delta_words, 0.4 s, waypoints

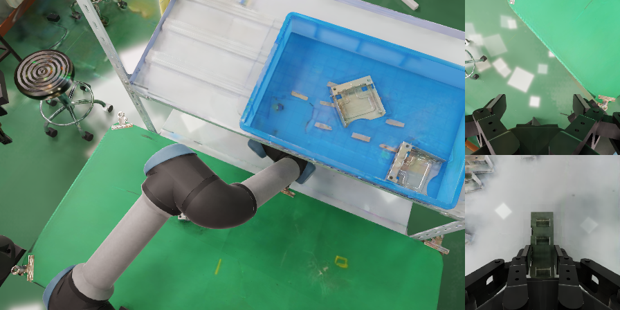R 288 1195 556, 46 88 -8, -27 6 -96, 29. L -596 811 444, 0 100 -1, 39 -1 -92, 85. Camera 1135, 0 91 41, 100 0 0

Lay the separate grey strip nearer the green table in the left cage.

R left 127 up 74 near 59 tipaway 17 ccw 7 tipright 19 close 28 L right 0
